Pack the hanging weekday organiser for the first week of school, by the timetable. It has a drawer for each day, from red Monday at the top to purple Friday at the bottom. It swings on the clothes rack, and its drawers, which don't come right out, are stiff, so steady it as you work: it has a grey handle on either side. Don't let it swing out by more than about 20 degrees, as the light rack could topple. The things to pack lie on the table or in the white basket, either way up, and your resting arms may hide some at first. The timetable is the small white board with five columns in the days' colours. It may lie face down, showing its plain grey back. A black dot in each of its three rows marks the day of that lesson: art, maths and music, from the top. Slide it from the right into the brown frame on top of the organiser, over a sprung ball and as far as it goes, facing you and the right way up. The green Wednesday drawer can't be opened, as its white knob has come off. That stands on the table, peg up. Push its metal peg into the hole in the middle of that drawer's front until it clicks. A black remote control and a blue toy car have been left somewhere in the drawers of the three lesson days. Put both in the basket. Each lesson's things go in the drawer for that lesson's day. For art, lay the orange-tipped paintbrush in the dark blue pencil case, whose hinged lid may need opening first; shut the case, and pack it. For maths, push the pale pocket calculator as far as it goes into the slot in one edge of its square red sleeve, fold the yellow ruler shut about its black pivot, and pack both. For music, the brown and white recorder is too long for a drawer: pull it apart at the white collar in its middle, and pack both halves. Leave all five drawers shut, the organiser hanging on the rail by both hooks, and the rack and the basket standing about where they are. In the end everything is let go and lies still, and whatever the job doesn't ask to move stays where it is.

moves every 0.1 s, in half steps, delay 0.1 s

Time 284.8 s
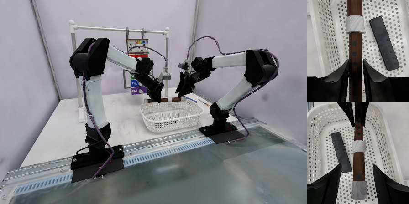C524 R532576443410542487487502599051 L510585440572567519514513402020

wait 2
R500514503499498502500
R502528504
R502528504
R500528503500498506500
R498520506504498508500
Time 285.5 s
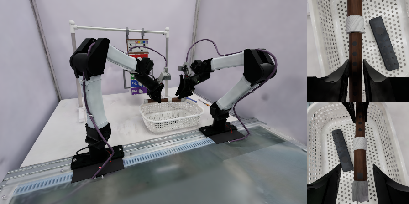C524 R532580442411543485486504599051 L510585440572567519513513402020

R496520507504498508500
R495512506504496508500
R493506505504496508500
R495506503504496508500
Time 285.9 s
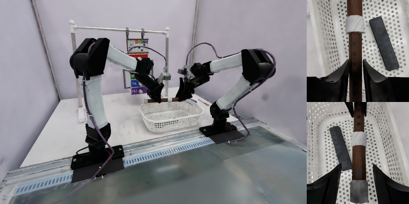C524 R533584443411543486486504599051 L510585440572567519513513402020

R494510500502496510500
R496512499501498508500
R496512499501498508500
R496504502504498508500
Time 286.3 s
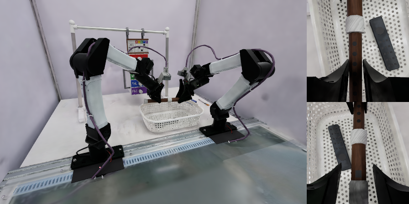C524 R533587443411543485486504599051 L510585440572567519514513402020

R496496502504498508500
R496492502501498508500
R496492502501498508500
R496492499501498508500
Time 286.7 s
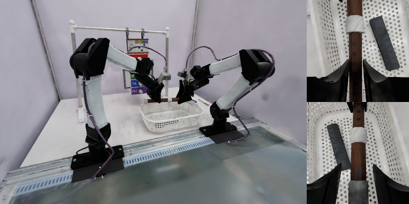C524 R533587443411543486486503599051 L510585440572567519514513402020

R496494499499498507500
R496494499500498506500
R498496499
hold
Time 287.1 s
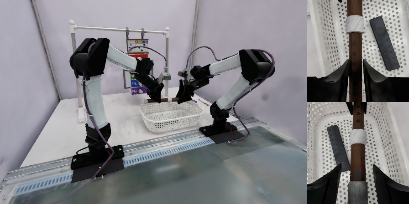C524 R532587443410540485485502599051 L510585440572567519514513402020

hold
hold
hold
hold
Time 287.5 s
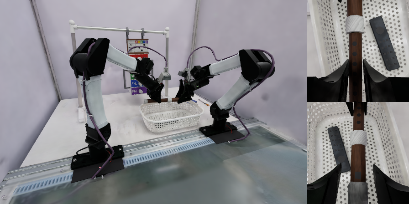C524 R532586443409540485485502599051 L510585440572567519514513402020

R500500500500500500460
R500500500500500500460
R500500500500500500460
R500500500500500500474
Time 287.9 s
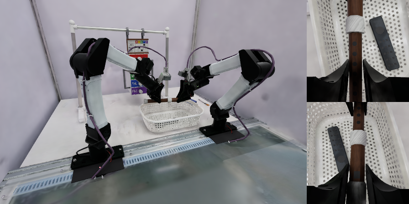C524 R532586443409540485485502599026 L510585440572567519514513402020

R500500500500500500474
R500500500500500500474
R506506502498502496490 L490504499499498502490
R512514505499506492490 L483510499498496506490
R518520507498508487490 L474516496495494509490
R523526507496510483490 L468522491492492512490
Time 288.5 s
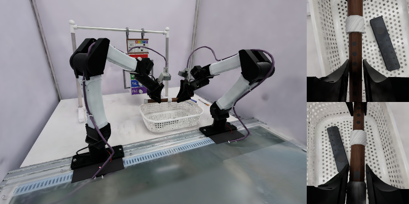C524 R532587443409540485485502599026 L510585440572567519514513402020

R530526507496510483490 L459526489490490515490
R538528508496510481490 L452532486486488520490
R539522507494508485490 L443536483483486523490
R536510504498502490490 L439538482482486524490
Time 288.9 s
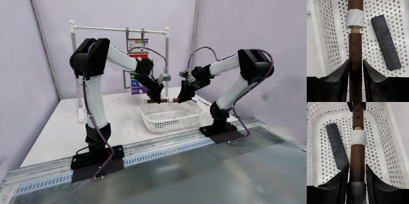C524 R535589444410542488488503599026 L508587440569570520516513402020

R525492498500494500490 L443528483484488518490
R518474494504490508490 L448520484488490514490
R506470492502490510490 L461506488495496506490
R499470492502490510490 L472492490498502499490
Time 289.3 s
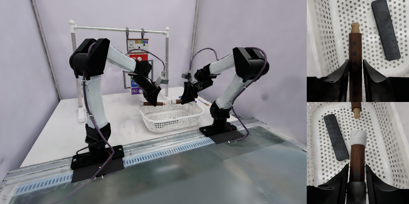C524 R540590445410542488488503599026 L502592439563575519519508402020

R496476492499492507490 L488476492505506494490
R497478495499496504490 L497466495508508488490
R497480497 L504466493506510487490
R496480499 L508468496507510485490
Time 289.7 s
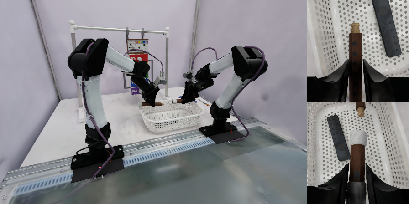C524 R539589444410541485485502599026 L501590438565574520518510402020

R497482500 L508468499507510485490
R498486499 L510466501509510484490
R500492497 L508466499509510486490
L504470498508508488490
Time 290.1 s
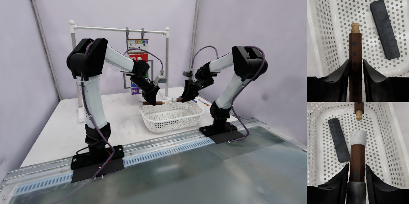C524 R539587444410540485485502599026 L503588439569570519516511402020

L503476497505506491490
L500478497504504493490
L497480497502504494490
L497482497504504495490
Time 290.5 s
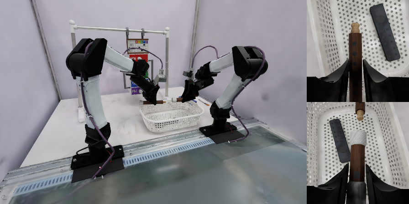C524 R539587444410540485485503599026 L503587439570569519515512402020

L497484497504504495490
L498488496
L498496496
L500504497
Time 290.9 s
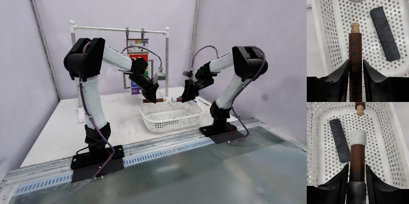C524 R539587444410540485485503599026 L503584439572566519513514402020

L497506497
L498506499
L497506497
L498506499
L498506499
L498506499
L498506499
L498506499
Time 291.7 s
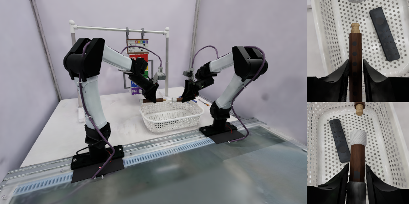C524 R539587444410540485485503599026 L503585439572566519513514402020

L470498493496488502490
L444492486494478500490
L417482480494470500490
L434474486497474500490
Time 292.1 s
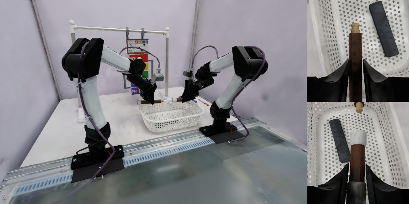C524 R539587444410540485485503599026 L497586437570568522519511402020

R470494498505496494490 L434472488497474500490
R443486493508492488490 L428486486496472502490
R417482490513490482490 L411496482492466504490
R436490498508498481490 L429494482493472502490
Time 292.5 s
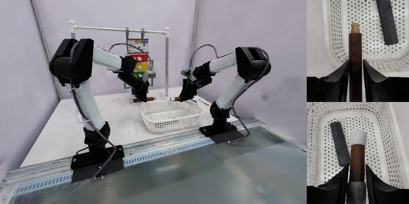C524 R532584440412542479476498597026 L486582435568567530531511406020

R436494514505510478490 L429494487494472500490
R430496517505518478490 L427504490494472500490
R414494511507516477490 L410514489492466501490
R430498511506516481490 L432510490493474499490
